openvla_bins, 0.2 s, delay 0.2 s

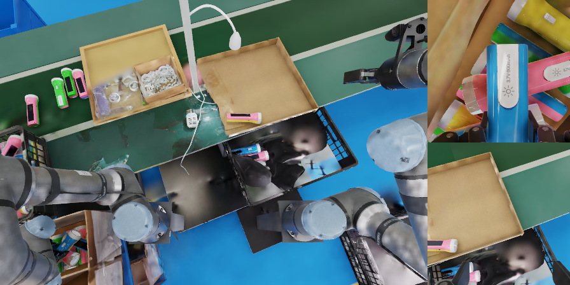R 415 -176 609, 1 -16 99, 100 1 -1, 88. L -630 447 896, 9 42 90, -80 -51 31, 41. Camera 954, -1 -35 -94

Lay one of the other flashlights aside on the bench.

128 128 128 128 128 128 255 128 128 128 128 128 128 3
